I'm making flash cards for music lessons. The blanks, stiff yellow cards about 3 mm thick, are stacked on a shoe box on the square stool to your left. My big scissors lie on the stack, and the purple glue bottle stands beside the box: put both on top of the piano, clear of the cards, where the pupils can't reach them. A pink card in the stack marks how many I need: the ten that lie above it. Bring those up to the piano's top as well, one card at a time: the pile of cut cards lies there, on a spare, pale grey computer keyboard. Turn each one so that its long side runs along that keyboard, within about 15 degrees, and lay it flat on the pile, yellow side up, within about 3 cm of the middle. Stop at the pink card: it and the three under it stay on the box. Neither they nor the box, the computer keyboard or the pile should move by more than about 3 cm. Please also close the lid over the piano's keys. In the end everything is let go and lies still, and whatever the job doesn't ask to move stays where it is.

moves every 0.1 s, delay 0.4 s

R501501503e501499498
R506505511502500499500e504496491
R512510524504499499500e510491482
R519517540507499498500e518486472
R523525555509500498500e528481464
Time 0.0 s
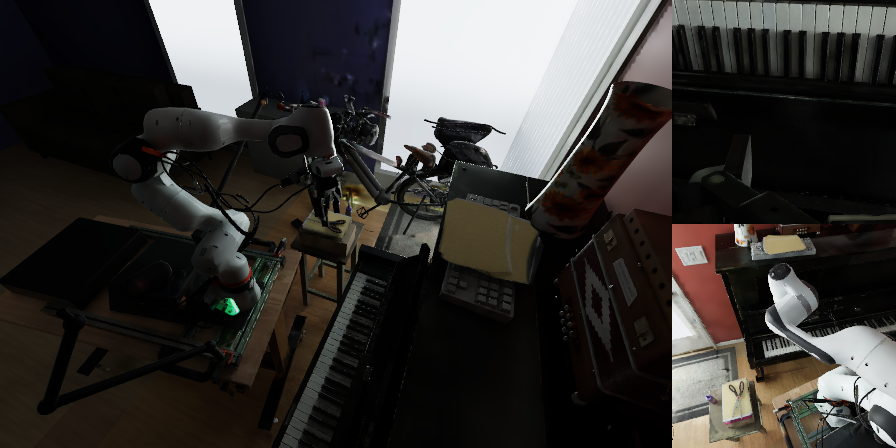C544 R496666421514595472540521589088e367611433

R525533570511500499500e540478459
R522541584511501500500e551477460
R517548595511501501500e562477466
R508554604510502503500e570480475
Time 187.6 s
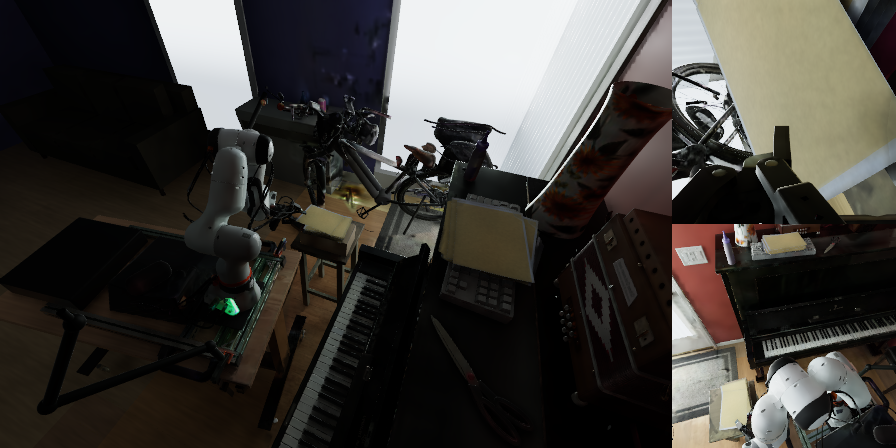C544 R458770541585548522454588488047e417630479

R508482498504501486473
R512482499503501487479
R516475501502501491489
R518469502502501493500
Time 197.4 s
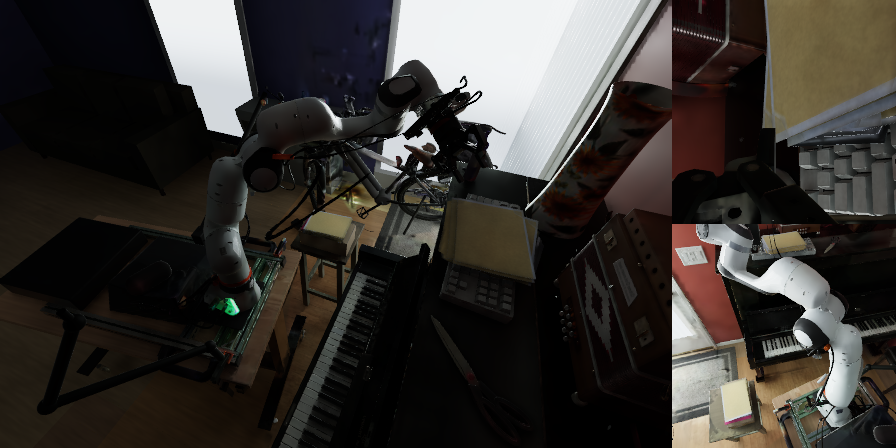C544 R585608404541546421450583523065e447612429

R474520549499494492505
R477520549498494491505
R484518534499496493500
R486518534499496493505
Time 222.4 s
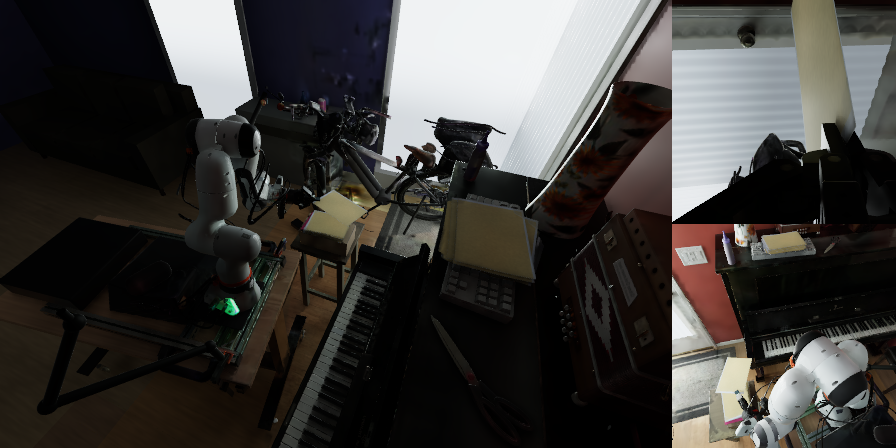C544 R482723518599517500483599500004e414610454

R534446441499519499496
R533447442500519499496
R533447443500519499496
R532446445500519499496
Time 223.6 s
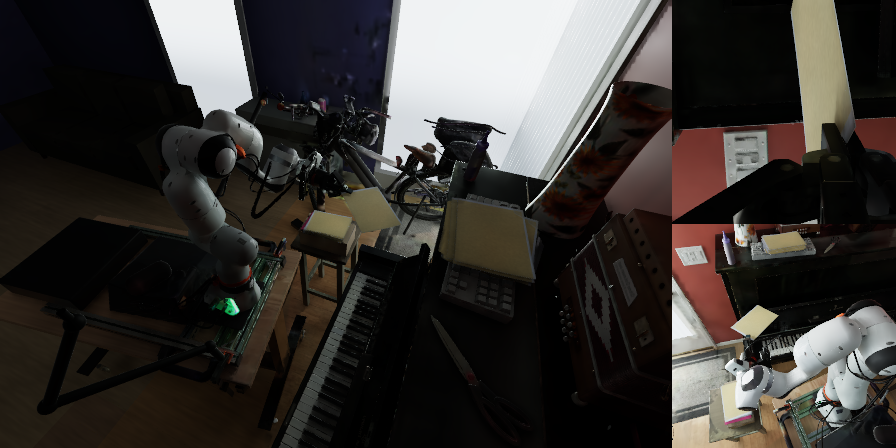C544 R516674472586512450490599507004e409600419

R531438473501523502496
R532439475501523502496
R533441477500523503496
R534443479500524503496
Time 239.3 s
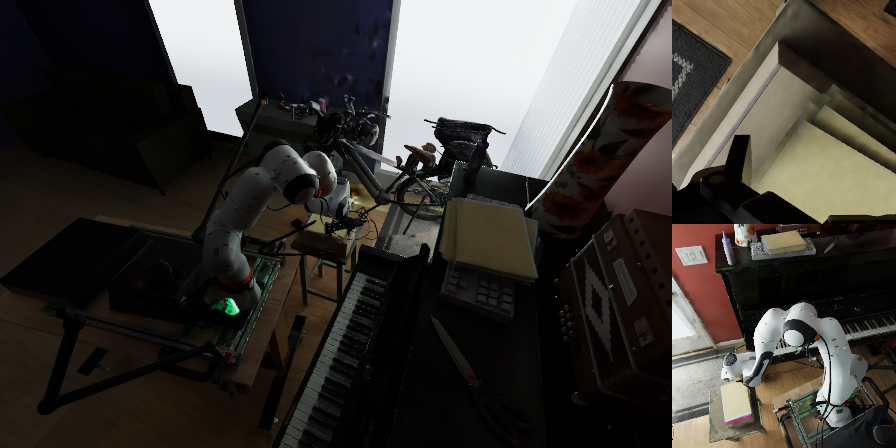C544 R504776507500600500403500475088e463627436

R501500500500489500500e500500500
R501500500500483500500e500500500
R501500500500479500500e500500500
R500500500500475500500e500501500
R500500500500472500500e501501500
R500500500500469500500e501501500
R501500500500466500500e501501500
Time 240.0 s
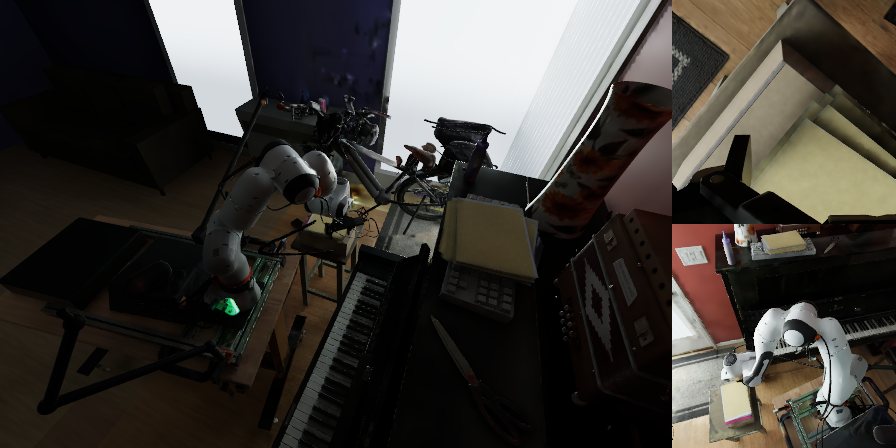C544 R504776506500600500406500466088e463627436

R501500500500464500500e501501500
R500501501500462500500e501501500
R500501501500461500500e501501500
R500501501500460501500e501501500
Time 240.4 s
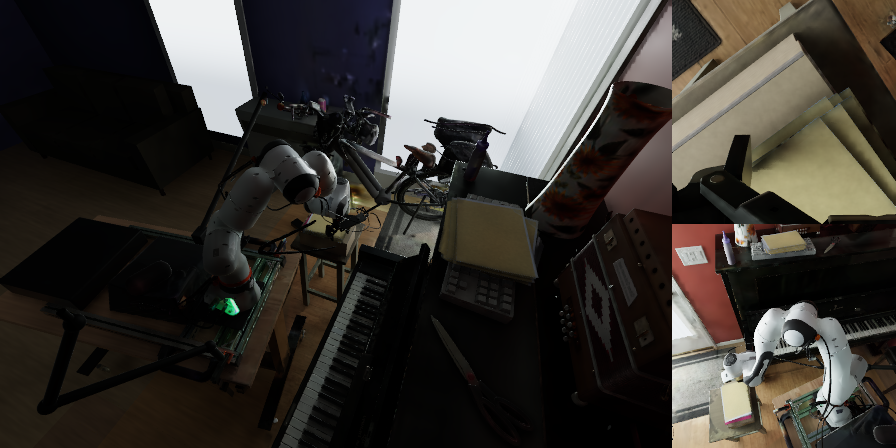C544 R504776506501600500418500443088e463627436

R500501501500460501500e501501500
R501501501500460501500e501501500
R501501502501460501500e501501500
R501500502501461501500e501501500
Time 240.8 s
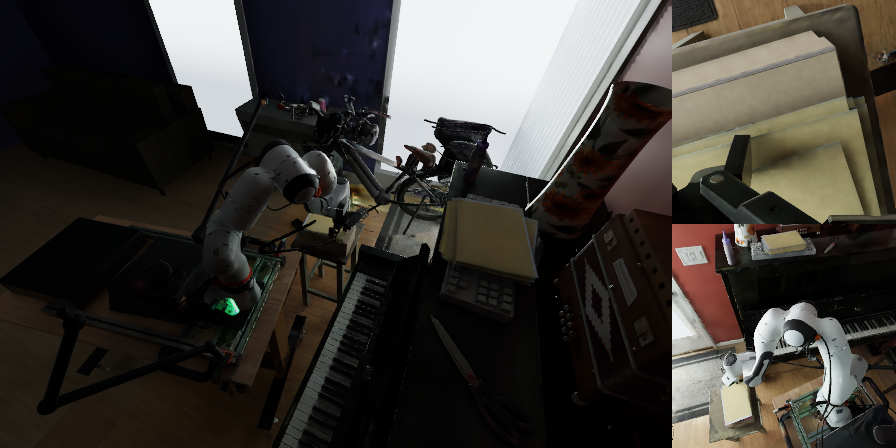C544 R504776506501600500443500418088e463627436

R501501502501462501500e501501500
R501501502501464501500e501501500
R500501502501466501500e501501500
R500501502501468501500e501501500
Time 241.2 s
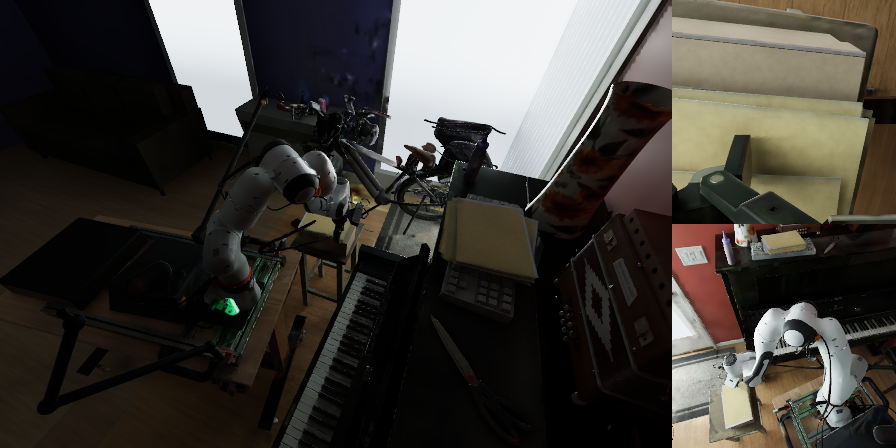C544 R504776506500600499480500402088e463627436

R500501502501470501500e501501500
R500501502501473501500e501501500
R500501502501476501500e501501500
R500501502501480501500e501501500
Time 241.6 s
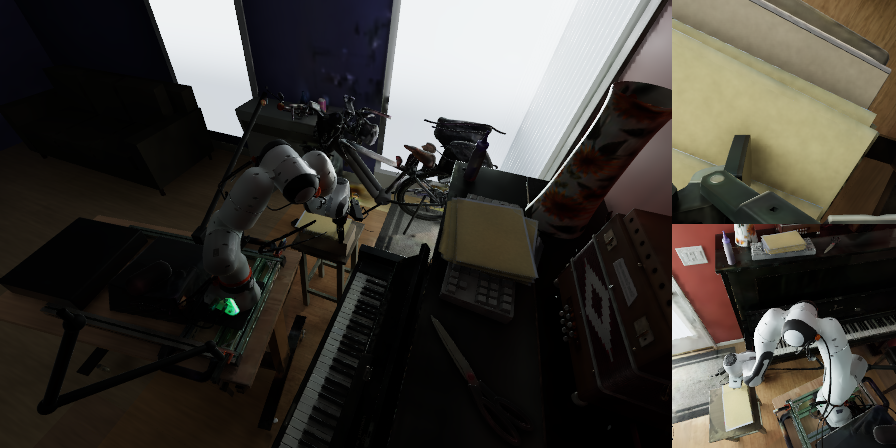C544 R504776506500600500515500401088e463627436

R500501502501484501500e501501500
R500501502501488501500e501501500
R500501502501492501500e501501500
R500501502501495501500
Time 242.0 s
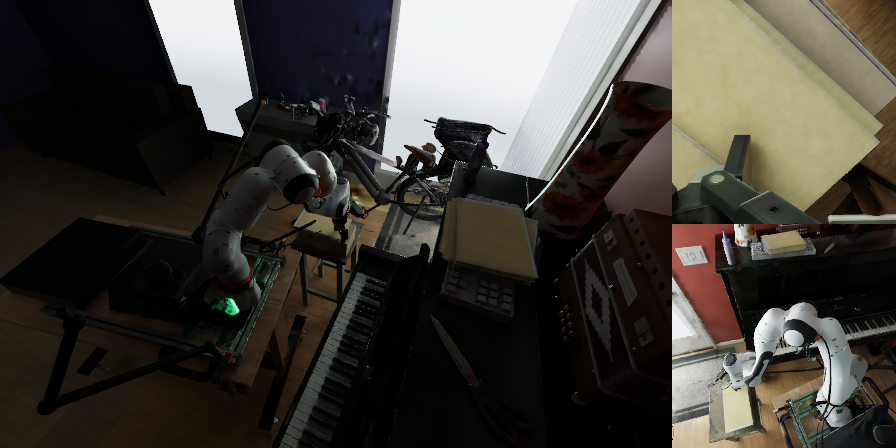C544 R504776506500600500539500408088e463627436

R500501502501497501500
R500501502
R500501502
R500501502
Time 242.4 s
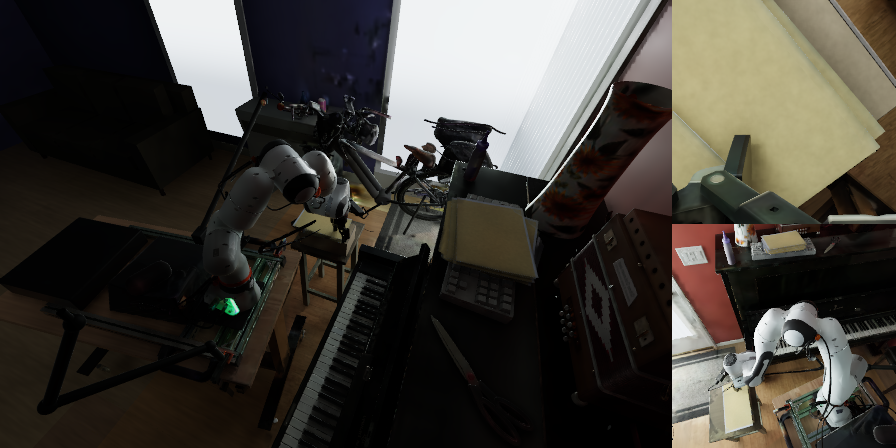C544 R504776506500600500548500412088e463627436

R500501502
R500501502
R501501502
R501501502
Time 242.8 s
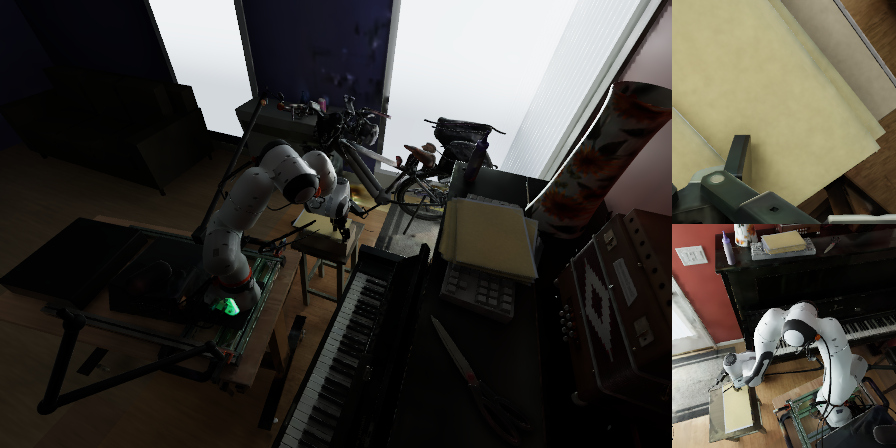C544 R504776506500600500550500413088e463627436

R501501502
R501501502
R501501502
R501501502
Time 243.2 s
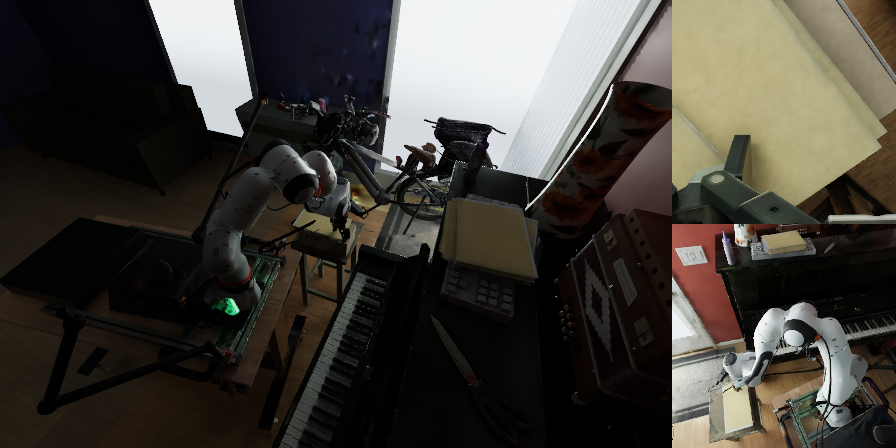C544 R504776506499600500550500414088e463627437

R490486505498507498500
R479471509496513496500
R468469511494520493492
R460472508491523491492
R458478502491525489489
R461484498492525487500
R466488495494525486492
R470490493495525485500
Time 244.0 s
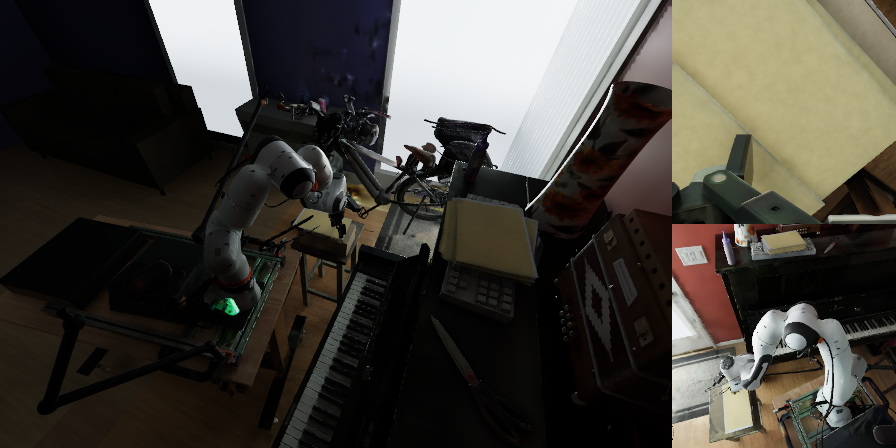C544 R499771512502600499540498408083e459624440

R473491493497525484492
R474492494498525483500
R476493496501524482492
R477493497503523482500
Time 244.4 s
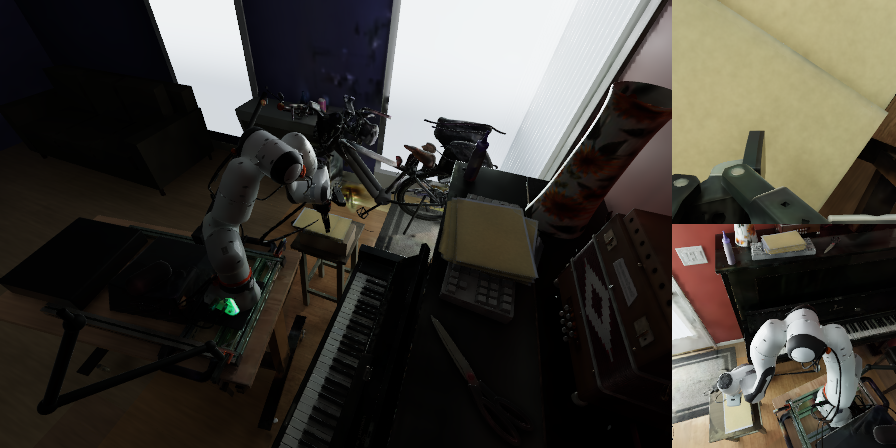C544 R487768516510599492516491402073e449619447

R478494497505523482493
R480493498506522482500
R481492499508522482493
R482490500510521482500
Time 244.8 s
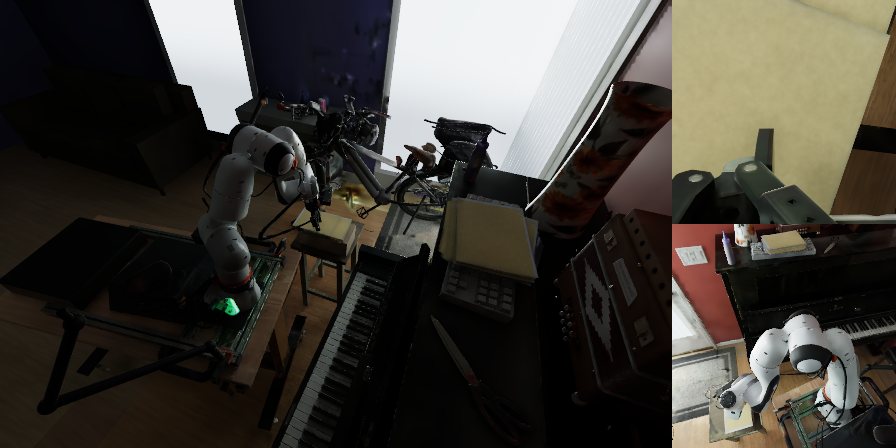C544 R477767518521597489491490401065e441617451

R483489501512520482494
R484488502514519483500
R484487502516519484500
R485487503517518484500
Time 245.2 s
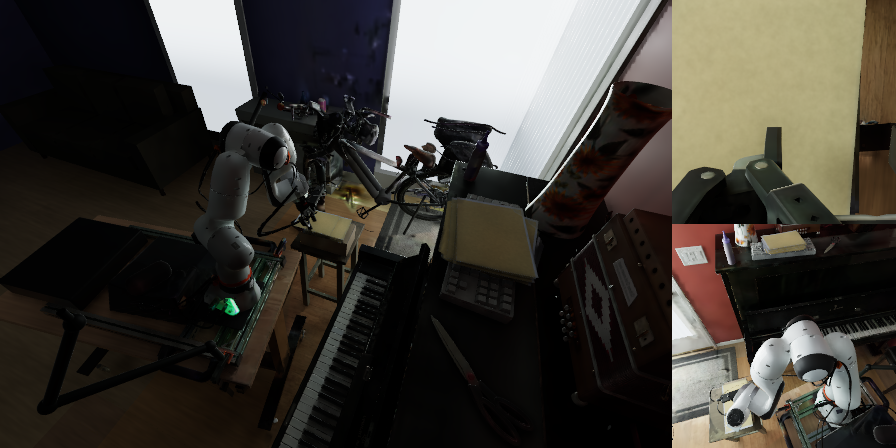C544 R470767520533594489469500405057e435616455

R485487504518518485500
R484487505520517486500
R484487507521516488500
R484488507522515489500
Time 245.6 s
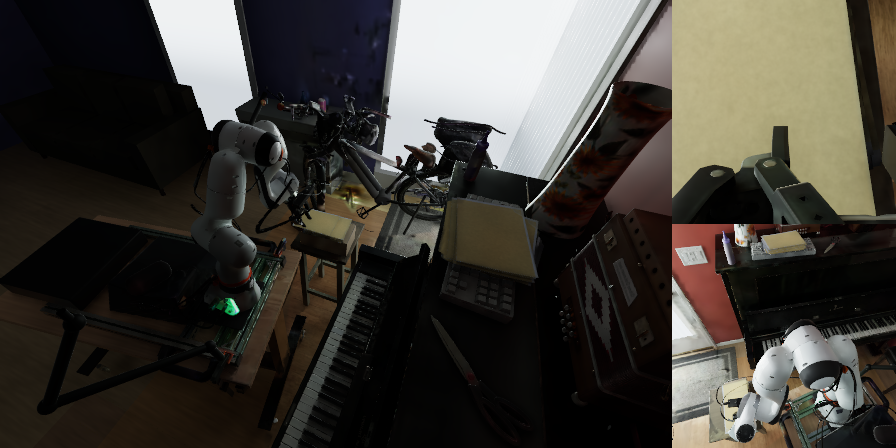C544 R463766524544590495453518414053e430615457

R484488508523514490500
R483489509525513491500
R481493510526512492500
R479498511526512494500
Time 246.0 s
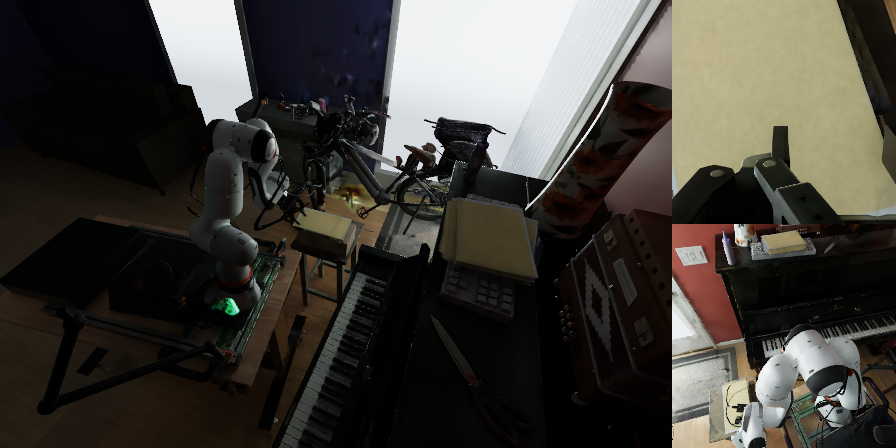C544 R456764527553585503442539428053e425614458

R478511510525511496500
R479522510523509497500
R481529508520507498500
R491532507515505496500
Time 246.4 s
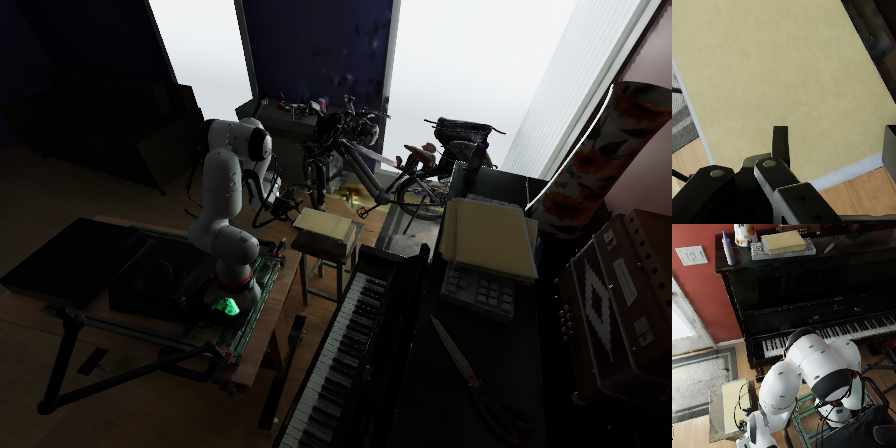C544 R449763531559579514437557448053e422614459

R499529507511503494500
R503522509507501494500
R507515511507500494500
R510509513507500493500
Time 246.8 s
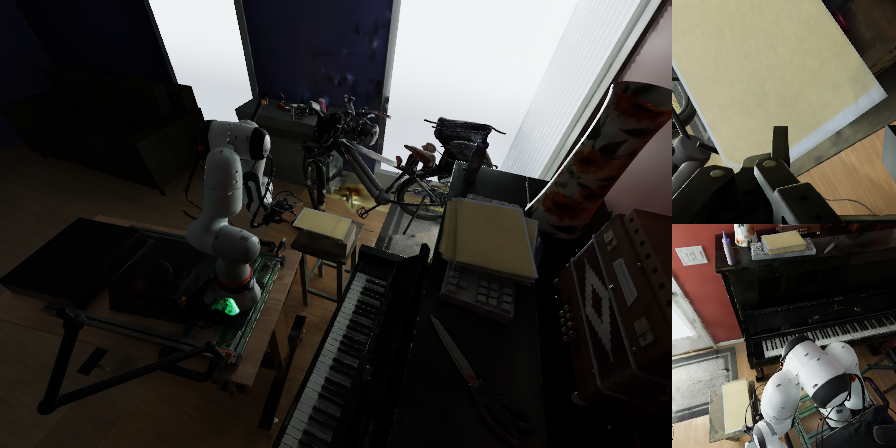C544 R443767533563574525434568466053e420617464

R510505512507499493500
R510503511506499494500
R509502510505499495500
R510501510505499495500
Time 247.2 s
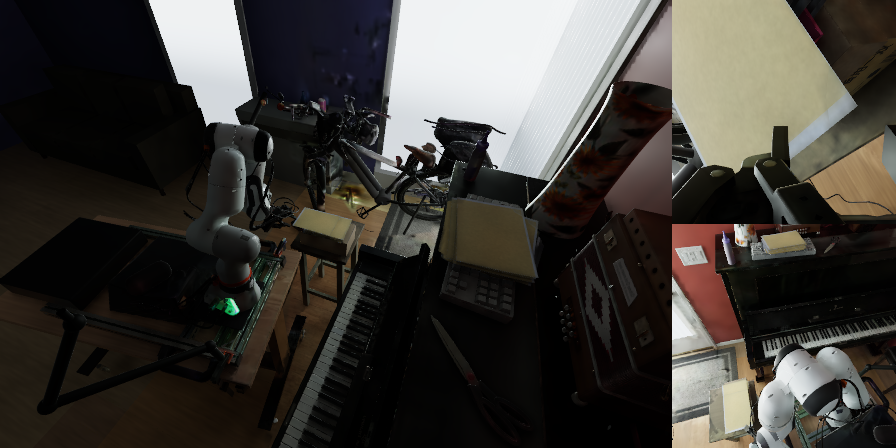C544 R444773533568569527438573471053e420622470

R510501510505499495500
R508501509505499496500
R505502508505499497500
R503502507505499498500
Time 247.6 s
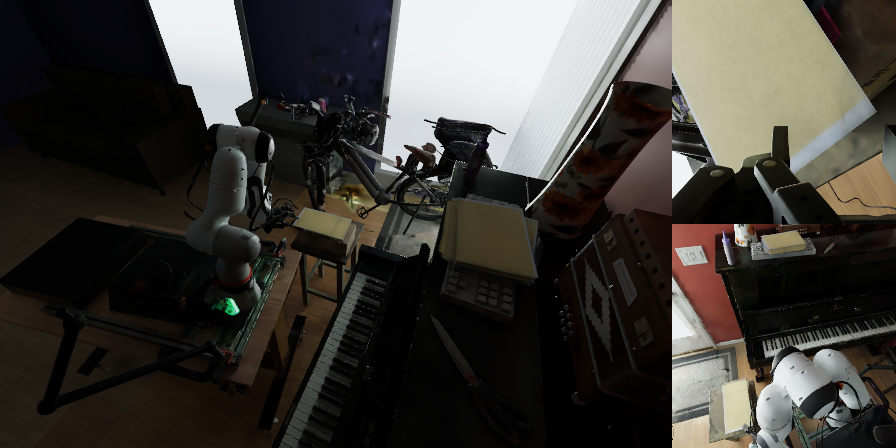C544 R446774535571564528442577473053e420624472

R502502506504499499500
R501502506504498499500
R501501506504498499500
R501502504503499499500
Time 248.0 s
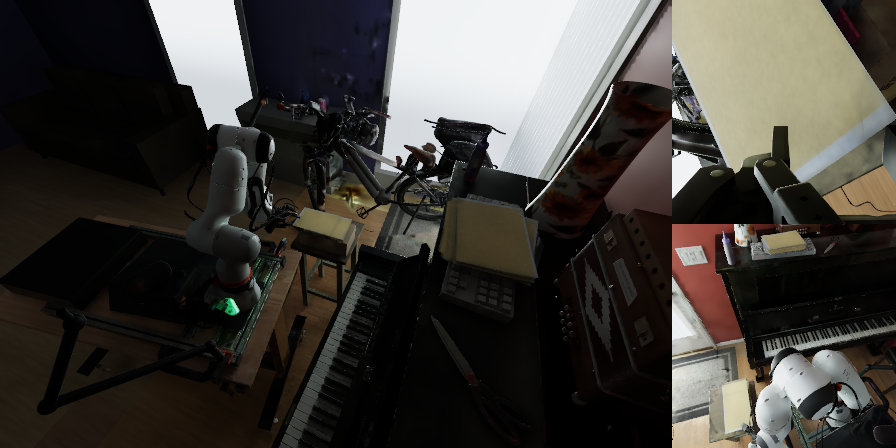C544 R448774536573562529444579474053e421625473

R501502502
hold
hold
hold
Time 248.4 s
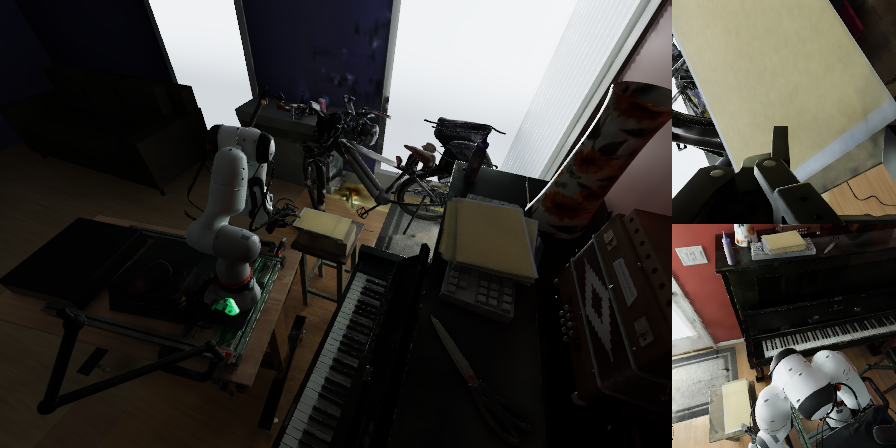C544 R449774537573560531445580475053e421625473

hold
hold
hold
R505498502501500497500
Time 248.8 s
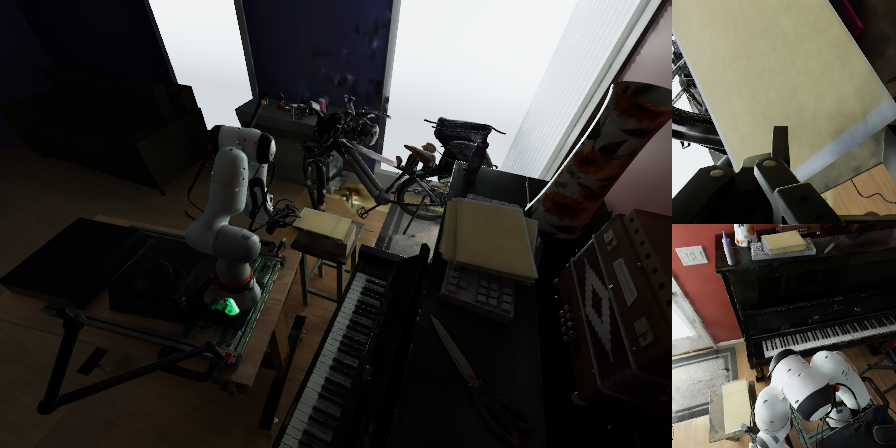C544 R449774537574560532445580476053e421626474

R511497504503500494500
R514497505504500492500
R514499505504500491500
R508496503503500491489
R503492502503500492489
R500485501504500490478
R500479501505500488487
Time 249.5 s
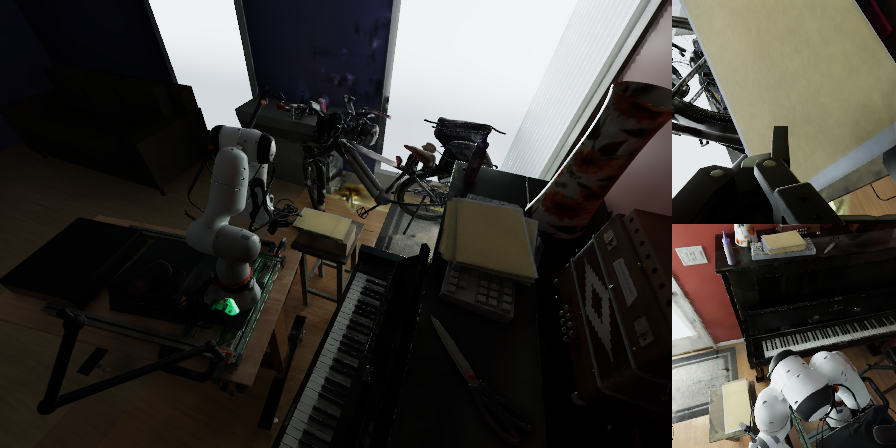C544 R452773538577554534450584479053e421627475

R503476499506500486473
R506475497506501485483
R509475496506501486471
R512475497505502487479
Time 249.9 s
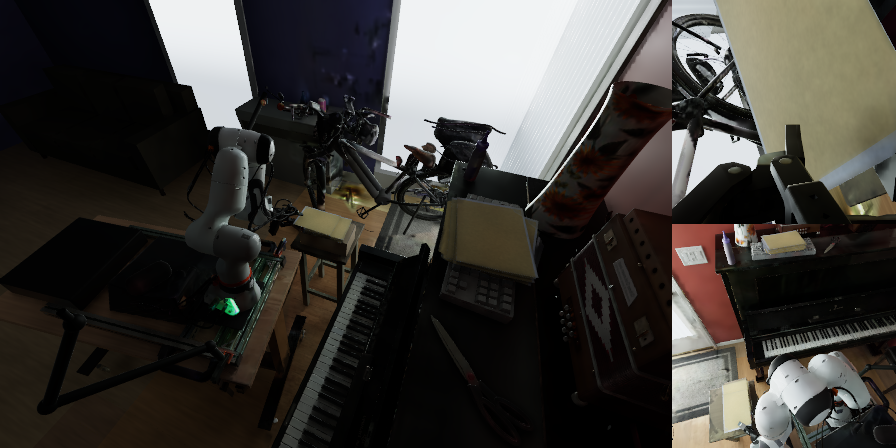C544 R454770540582545536459589482036e419629477

R516470498504502489488
R518464499503502492500
R520457501501501495500
R521449503500501496500
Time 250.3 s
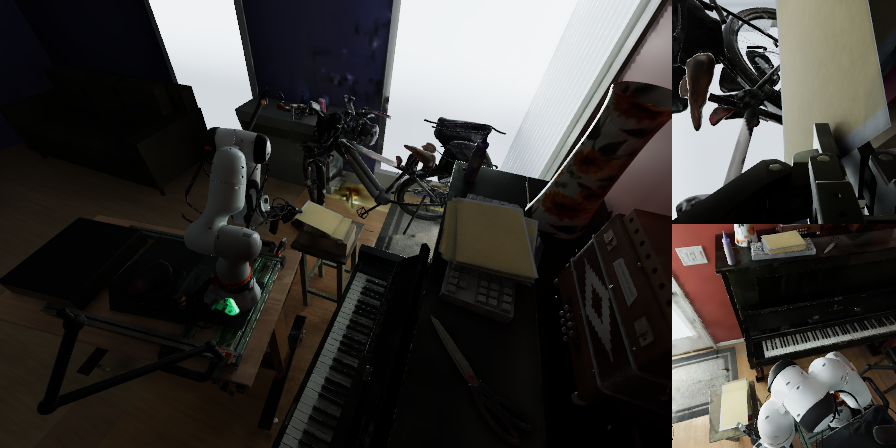C544 R455762542587529540473596489008e415629478

R516458500
R510472495
R506487491496500501496
R504496490496500502496
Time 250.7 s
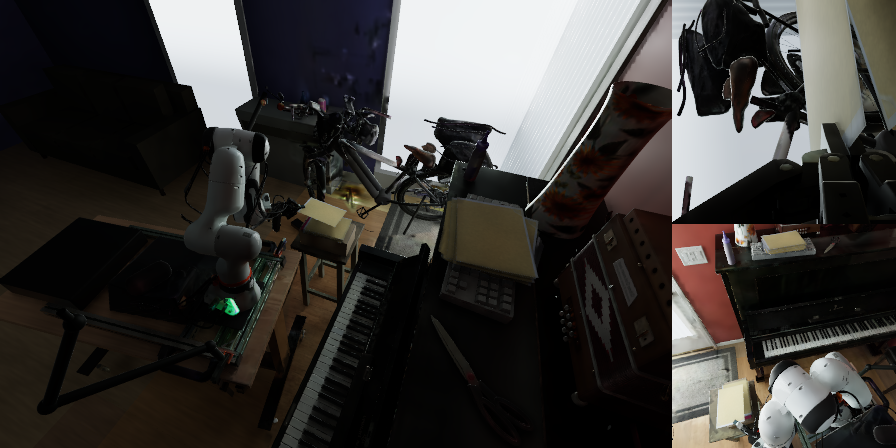C544 R459753543590519539482598494004e414628477

R503499492497500502496
R502499496
hold
hold
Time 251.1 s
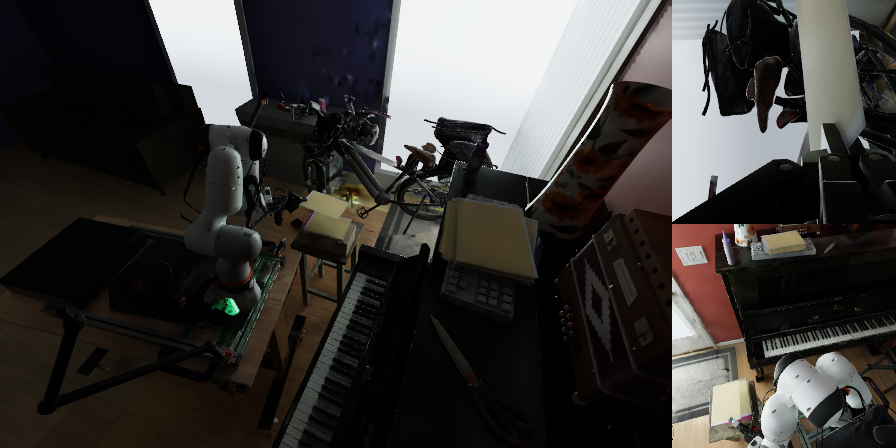C544 R462745544590516539484599495004e414623473

hold
hold
hold
hold
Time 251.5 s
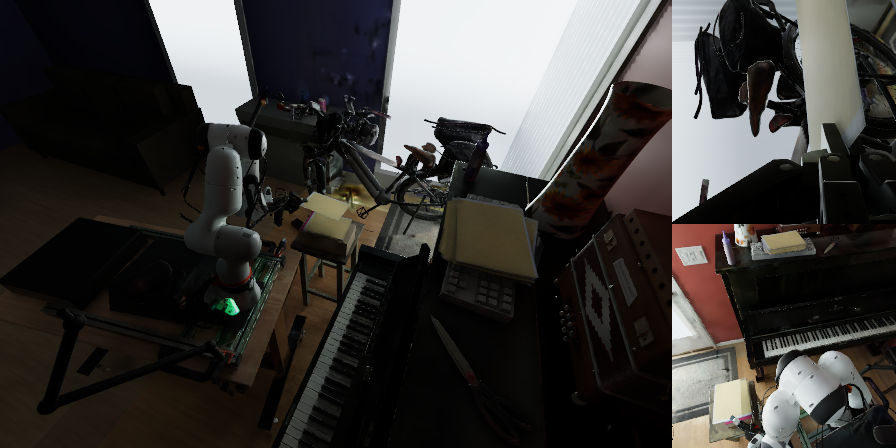C544 R463744542590519539483598493004e415621471

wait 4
R512486485500505500496
R524471469500511499496
R534457453500515499496
R538447444500518499496
R538443439500518499496
R537443437499518499496
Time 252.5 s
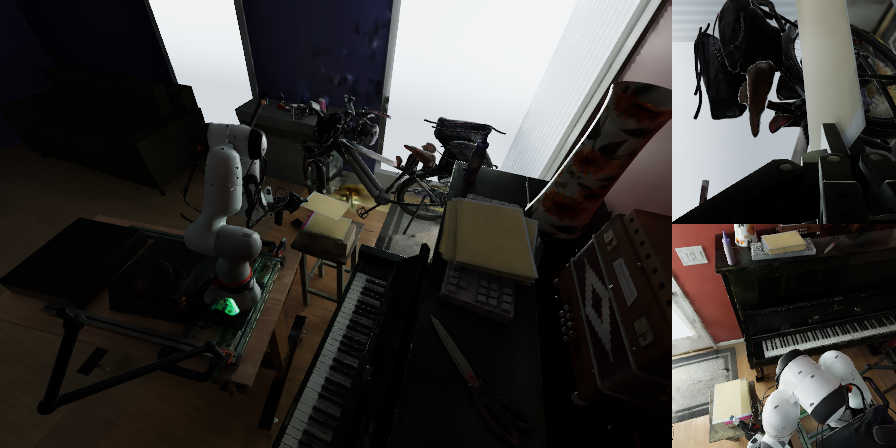C544 R464744542591519538483598493004e415620469

R536444437499518500496
R536446436500519500496
R536446437500519500496
R535447437500519500496
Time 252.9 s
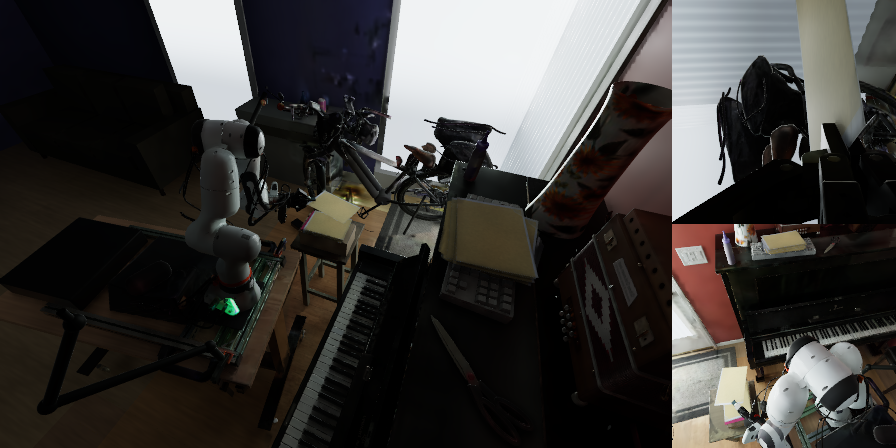C544 R476731528596516522484599496004e416613459

R535448437500518501496
R534449437500518501496
R534449438500518501496
R533450438501519501496
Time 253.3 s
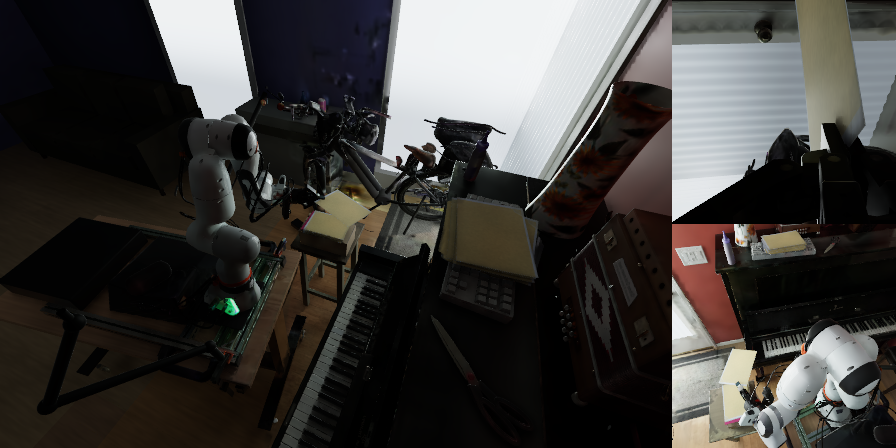C544 R488715512599514504486599499004e414605444

R532449440501519501496
R532449442501519501496
R531445446501520501496
R531441450501521501496
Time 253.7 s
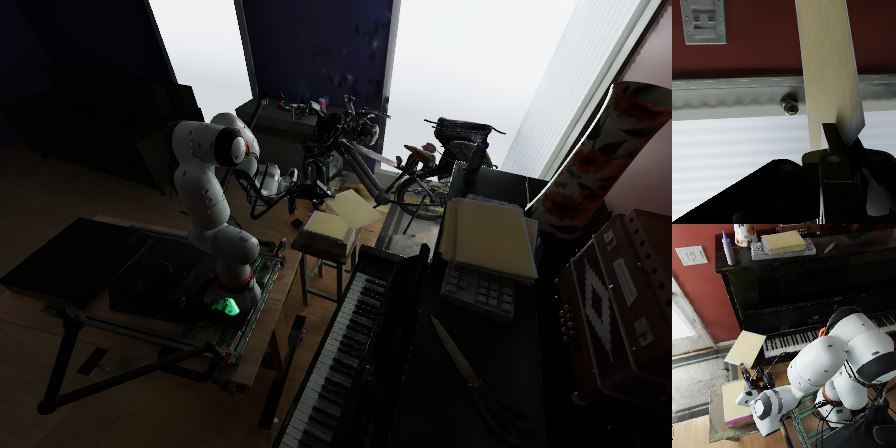C544 R501699496598513486487599501004e411601429

R530436456500522501496
R530434460500523501496
R529434463500523502496
R529435465500523502496
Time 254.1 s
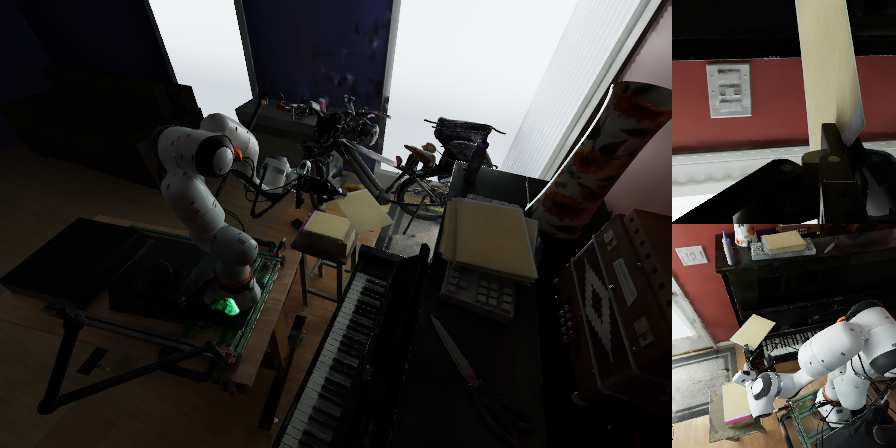C544 R512684480594512468488599504004e407600418

R530436466500523502496
R530436467500524502496
R530438468500524502496
R531440470500524503496
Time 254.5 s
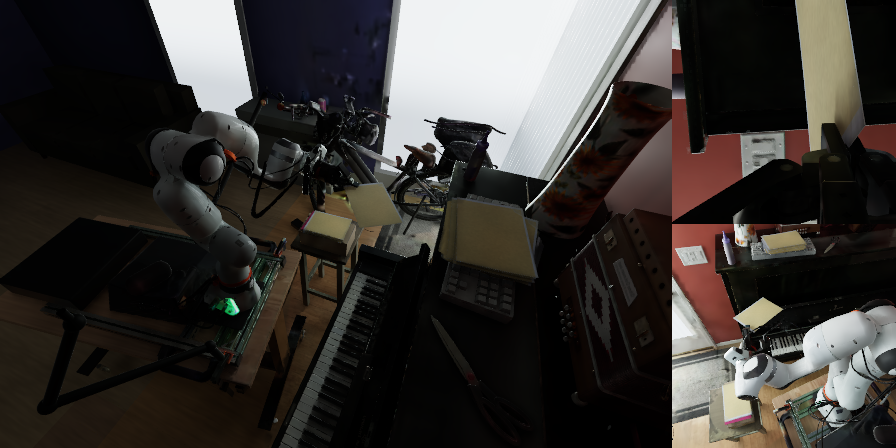C544 R521663468586512450490599507004e404600413

R532442473500524503496
R533443474501525503496
R534443475501525503496
R535444476501525503496
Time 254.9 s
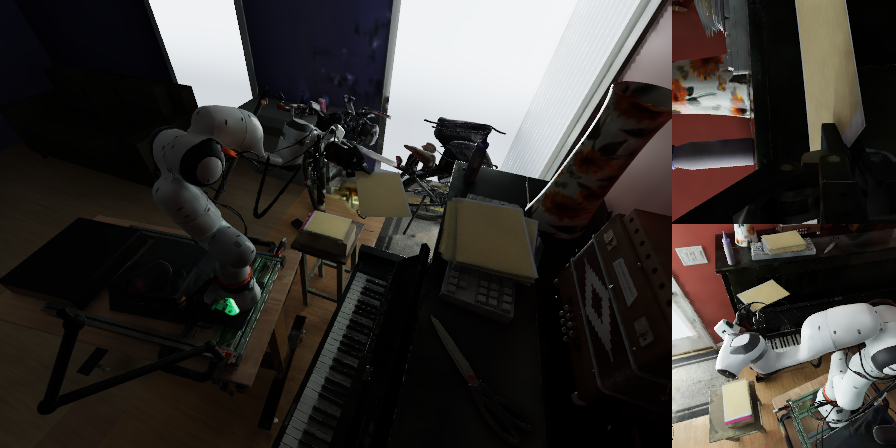C544 R530641457574511434493599509004e406600414

R538448474501524504496
R540451472502523504496
R539465473503518503496
R538477475503514503496
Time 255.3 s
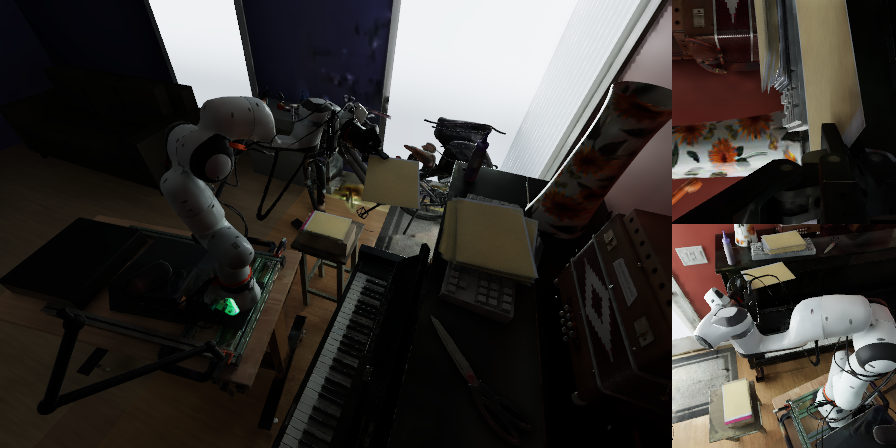C544 R540620446559511420495599510004e412600420

R535487476503510503496
R527494485503507503496
R529500484503504503496
R532503482504502503496
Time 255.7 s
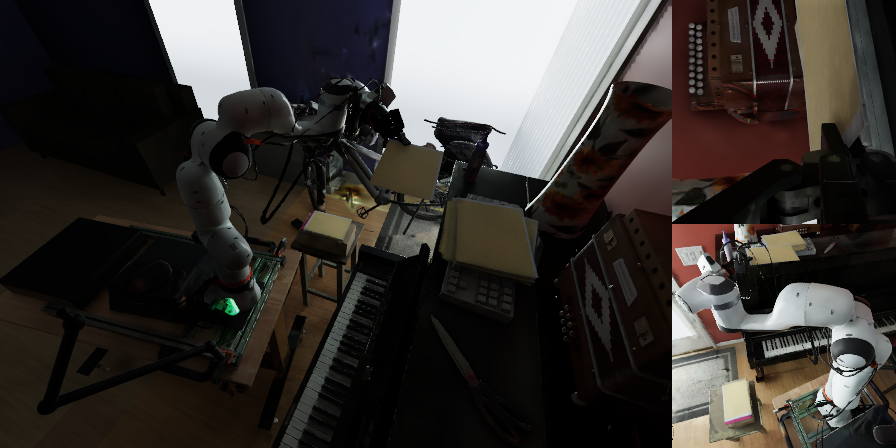C544 R551604435544512411496599511004e422602428

R536505477504501503496
R530505481504500502496
R531506480503500502496
R533507480504499502496
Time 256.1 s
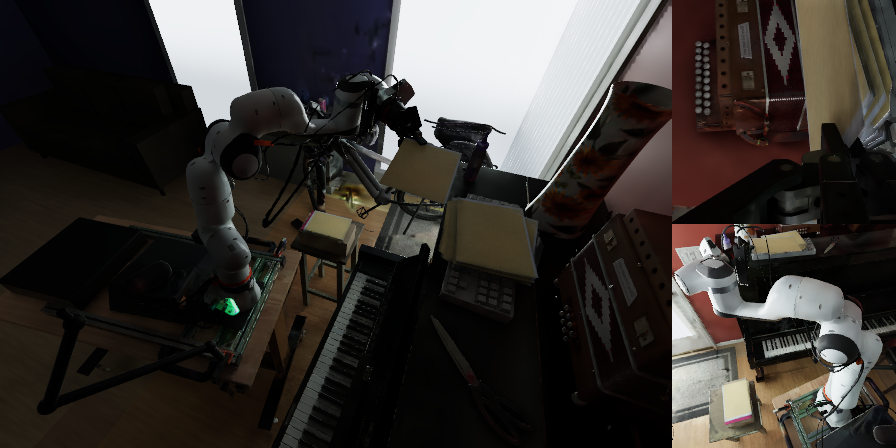C544 R559600426539512409496599512004e429604430

R536508477504498503496
R531508482504499502496
R532508480503499502496
R534508480503499502496
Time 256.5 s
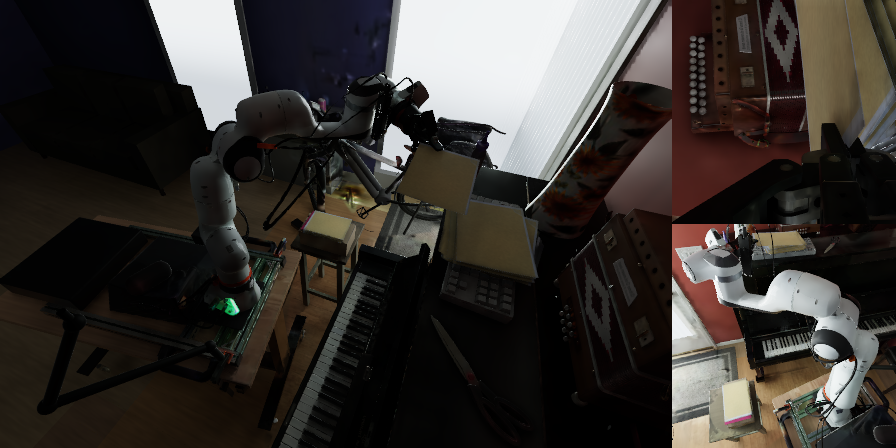C544 R567599417539514409495599513004e433605430

R537509476504498502496
R532508481504499502496
R533508480503499502496
R535507480503498502496
